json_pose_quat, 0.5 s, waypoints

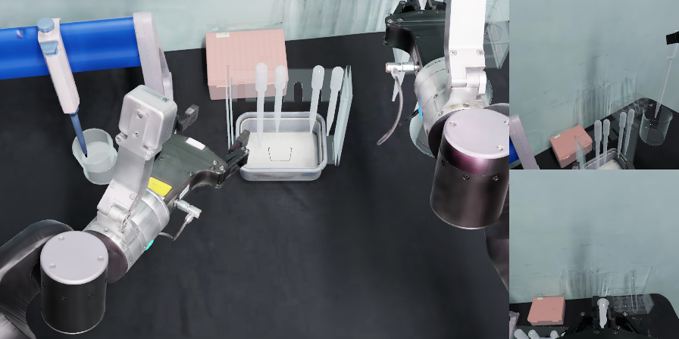R 616 -181 377, 94 -2 -35, -2 -100 0, 8. L 543 36 252, 80 -50 -34, -53 -85 1, 58. Camera 85 10 1064, 45 -2 -89, -4 -100 0
{"right": {"position": [0.616, -0.181, 0.377], "rotation": [0.007, 0.820, -0.006, 0.572], "gripper": 0.008}, "left": {"position": [0.543, 0.036, 0.252], "rotation": [0.161, 0.786, -0.223, 0.553], "gripper": 0.058}}

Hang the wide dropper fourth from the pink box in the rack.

{"right": {"position": [0.588, -0.075, 0.391], "rotation": [0.005, 0.819, -0.014, 0.573], "gripper": 0.004}, "left": {"position": [0.529, 0.094, 0.251], "rotation": [0.224, 0.758, -0.334, 0.513], "gripper": 0.060}}
